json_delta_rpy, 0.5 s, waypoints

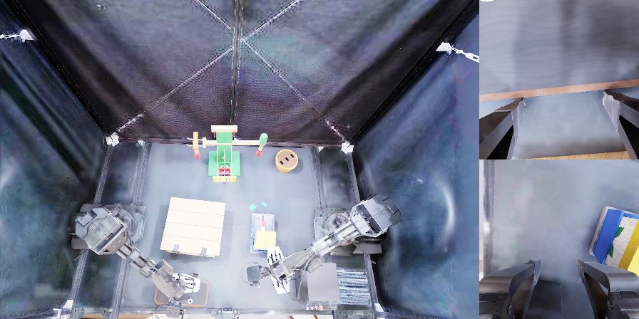R -170 -167 118, 0 3 -100, 98 18 1, 42. L -195 181 14, 16 -1 -99, 8 100 0, 60. Camera -228 18 1229, 42 -4 -91, 1 -100 5

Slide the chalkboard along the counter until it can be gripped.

{"right": {"position": {"x": 0.1, "y": -0.1, "z": 0.1}, "grip": 0.71}, "left": {"position": {"x": -38.4, "y": 9.5, "z": 0.9}, "rotation": {"roll": -0.1, "pitch": 0.1, "yaw": 3.3}, "grip": 1.00}}
